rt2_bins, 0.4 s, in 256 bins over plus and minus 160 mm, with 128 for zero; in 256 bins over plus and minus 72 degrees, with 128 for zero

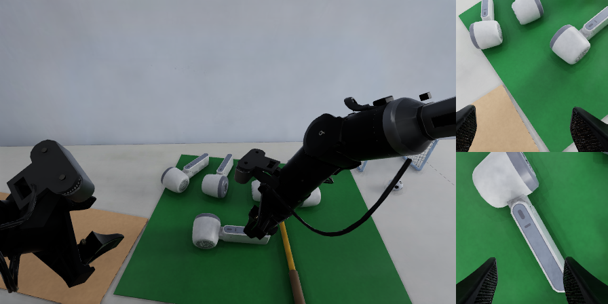R 299 -53 92, 10 41 -91, 86 -49 -13, 50. L 226 200 179, 62 -30 -72, -65 -72 -26, 75. Camera 11 5 470, 81 1 -59, 2 -100 2

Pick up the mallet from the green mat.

0 120 108 127 134 136 100 127 149 104 116 134 141 105 67
